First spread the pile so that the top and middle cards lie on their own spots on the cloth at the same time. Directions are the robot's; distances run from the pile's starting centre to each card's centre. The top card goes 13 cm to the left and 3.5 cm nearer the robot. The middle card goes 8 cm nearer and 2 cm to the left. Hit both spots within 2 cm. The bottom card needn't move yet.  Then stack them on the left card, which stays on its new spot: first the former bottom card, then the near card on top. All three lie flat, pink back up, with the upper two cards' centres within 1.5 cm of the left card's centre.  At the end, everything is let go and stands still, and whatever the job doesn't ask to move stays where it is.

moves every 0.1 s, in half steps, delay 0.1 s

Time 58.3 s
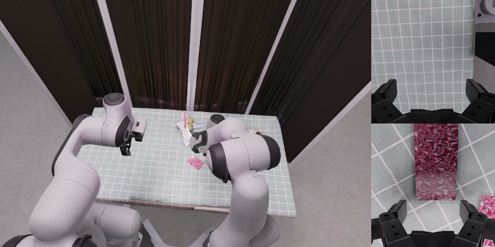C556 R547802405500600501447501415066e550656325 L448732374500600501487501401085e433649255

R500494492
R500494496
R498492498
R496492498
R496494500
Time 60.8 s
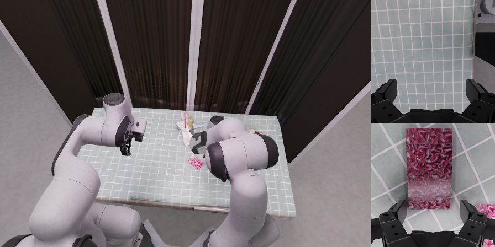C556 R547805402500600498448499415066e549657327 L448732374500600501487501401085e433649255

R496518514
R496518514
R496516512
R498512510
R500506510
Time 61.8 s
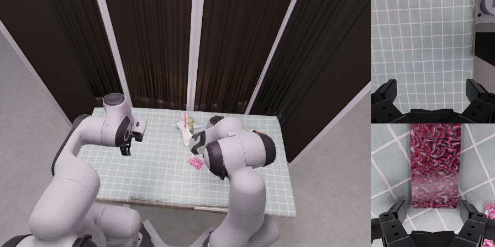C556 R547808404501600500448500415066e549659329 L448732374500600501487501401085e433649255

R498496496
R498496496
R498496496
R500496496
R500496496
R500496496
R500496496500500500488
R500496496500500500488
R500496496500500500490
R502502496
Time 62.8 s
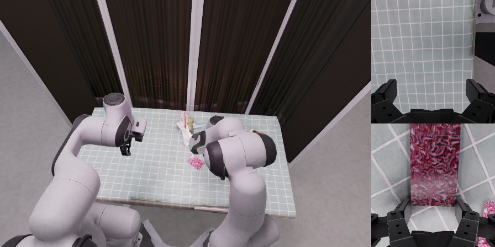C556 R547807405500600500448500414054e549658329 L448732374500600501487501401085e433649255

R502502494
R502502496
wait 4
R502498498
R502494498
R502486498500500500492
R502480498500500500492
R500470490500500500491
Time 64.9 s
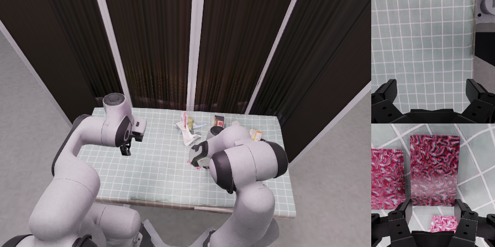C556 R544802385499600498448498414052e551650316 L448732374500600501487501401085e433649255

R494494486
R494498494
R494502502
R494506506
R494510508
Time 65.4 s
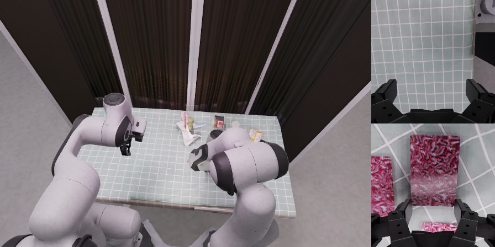C556 R544803381499600499448498414052e551650315 L448732374500600501487501401085e433649255

R494508510
R492508510
R492506512
R492506512
R494506514
R494506514
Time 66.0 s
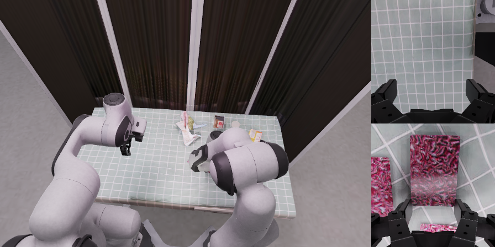C556 R544804381499600499448499414052e551650315 L448732374500600501487501401085e433649255

R494506512
R496508510
R498506508
R500504508
R500502508
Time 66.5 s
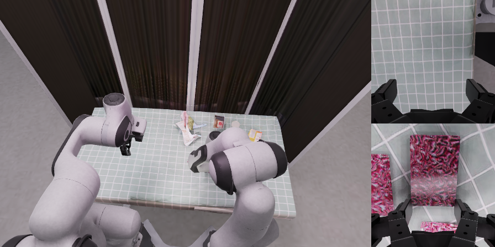C556 R543804381499600500448500415052e551650316 L448732374500600501487501401085e433649255

R500500506
hold
hold
hold
hold
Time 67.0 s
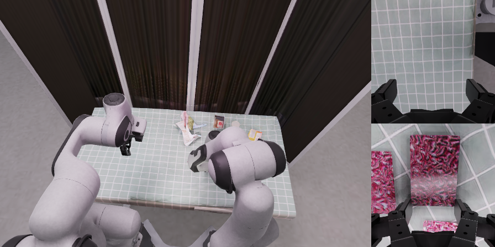C556 R543805383500600500448500415052e550651317 L448732374500600501487501401085e433649255

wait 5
R502504496
R502510496
R500512496
R500514498
R500512500
R500510502
R498508504500500500514
R498506504502500500514
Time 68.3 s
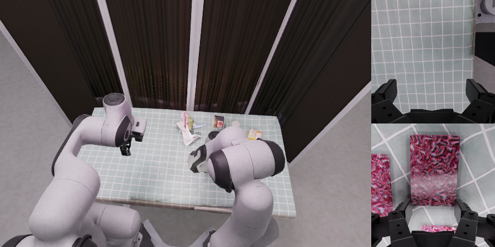C556 R544806382500600499448500415052e550651318 L448732374500600501487501401085e433649255

R498504506502500500514
R498504506
R498504506
R498504504
R498504502
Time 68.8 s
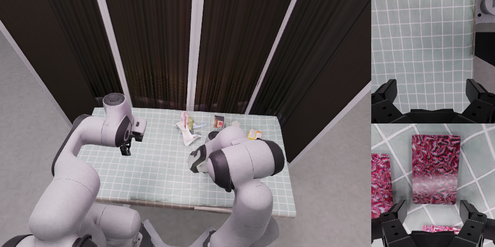C556 R544806382500600500448500415066e550651318 L448732374500600501487501401085e433649255

hold
hold
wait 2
R498478500
R498458500
R522454518
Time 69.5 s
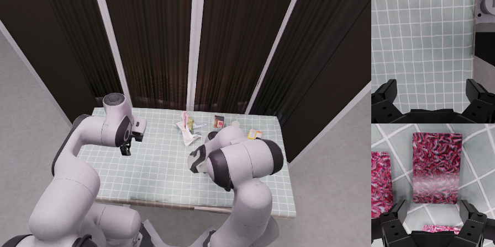C556 R543807383501600500448500414066e550652319 L448732374500600501487501401085e433649255

R546454532
R562460540
R558470530
R554482526
R548490520
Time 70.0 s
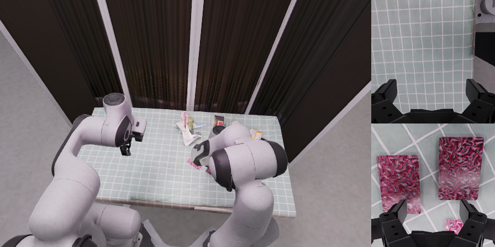C556 R548802389500600502446502416066e551651318 L448732374500600501487501401085e433649255

R542498518496496500500
R540502516496496500500
R536506514494496500500
R532506512494496500500
R528506512496496500500
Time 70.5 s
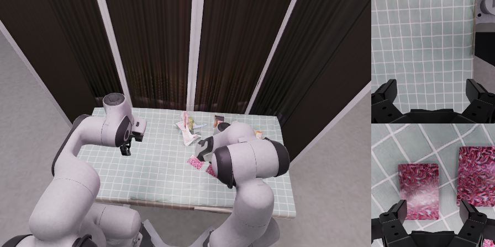C556 R554801393500600502446502416066e553651319 L448732374500600501487501401085e433649255

R526504512
R526504510
R524502508
R520500504
R516500502
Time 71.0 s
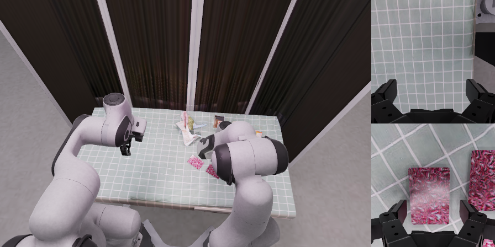C556 R558803396501600502446502416066e554653322 L448732374500600501487501401085e433649255

R512498498
R510498498
R510498496
R510498496
R510498498
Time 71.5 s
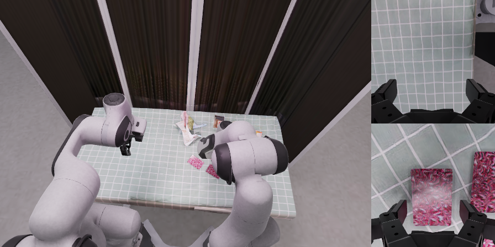C556 R558803396501600502447502415066e554653322 L448732374500600501487501401085e433649255

R506496498
hold
hold
R496498498
R496498498
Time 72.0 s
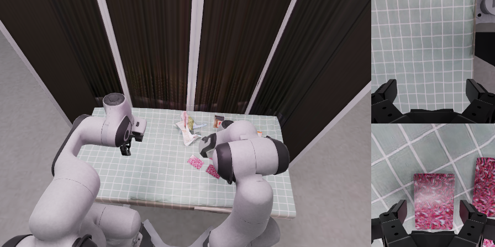C556 R560803396501600500448501415066e555653322 L448732374500600501487501401085e433649255

R496498498
R496498498
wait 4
R500506500
R500512500
R500518500
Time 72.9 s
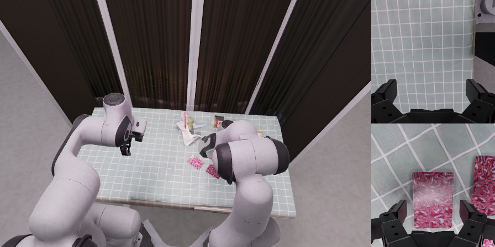C556 R559803396500600500447500415066e555653322 L448732374500600501487501401085e433649255

R502520500
R504524500
R506526502
R506526504
R506524506
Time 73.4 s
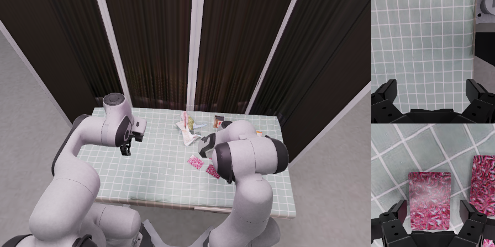C556 R559804395500600499448499415066e554654323 L448732374500600501487501401085e433649255

R506522508
R506520508
R504518510
R504516510
R504514510
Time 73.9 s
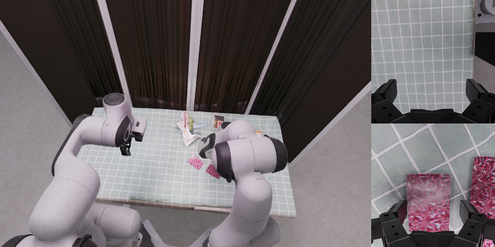C556 R559806395500600499447499415066e554654324 L448732374500600501487501401085e433649255

R506512510
R506512510
R506512508
R504510506
R500506506
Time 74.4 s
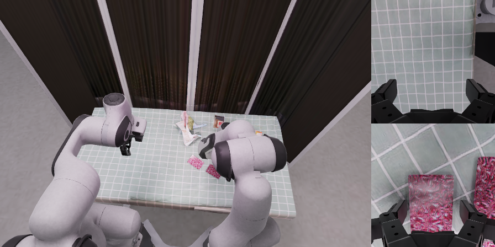C556 R559807396500600500447500415066e554655325 L448732374500600501487501401085e433649255

R500502504
hold
hold
hold
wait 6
R498498502500500500488
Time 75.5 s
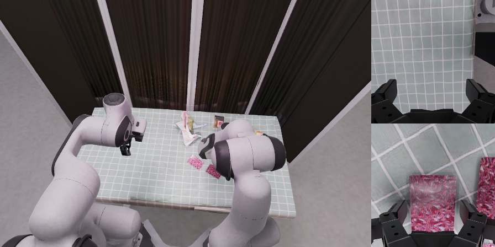C556 R560808396500600500448500415066e554656326 L448732374500600501487501401085e433649255

R498498502500500500488
R500500496498500500490
R502504494
R502504494
R502504494
R502504494
R502504494
R502504494
R502504494
R502500494
R502496494
R502488494498500500492
R502482494498500500492
